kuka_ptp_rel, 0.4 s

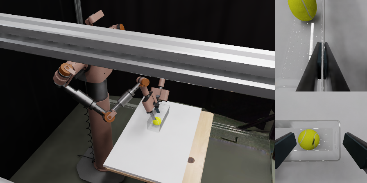R joints 144 -96 -138 -80 17 104 52, 493 -56 124, 43 -2 -90, -5 -100 0, 78. L joints -115 -71 144 -95 -57 63 46, 450 99 56, 0 -65 -76, -100 4 -4, 2. Camera 865 -1476 1328, -28 78 -56, 94 34 0

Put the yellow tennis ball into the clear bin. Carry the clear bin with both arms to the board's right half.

R: PTP_REL {A1 -2.76, A2 5.27, A3 0.23, A4 -4.07, A5 1.05, A6 -1.40, A7 -1.17}
R: GRIP(36.2)
L: GRIP(0.0)
